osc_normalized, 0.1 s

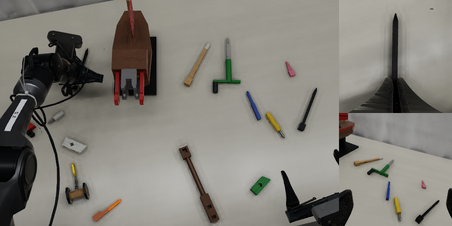R 179 -273 186, 96 14 -24, 20 -95 23, 100. L 524 196 19, 36 -12 -92, -33 -94 0, 5. Camera 76 18 904, 33 -4 -94, -13 -99 0

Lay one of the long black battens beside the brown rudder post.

[-0.011, 0.022, 0.048, -0.024, 0.051, 0.037, -0.61, -0.003, 0.000, 0.031, -0.001, 0.005, 0.002, 1.00]
